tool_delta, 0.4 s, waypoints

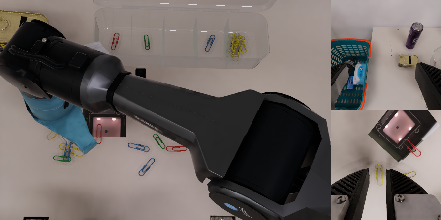R -114 671 217, -5 100 5, 67 7 -74, 22. L -303 360 203, -1 60 80, 100 -2 3, 94. Camera 699, 7 94 34, 100 -7 0

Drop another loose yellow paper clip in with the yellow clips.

R499502524500499500501 L500500500500500500500
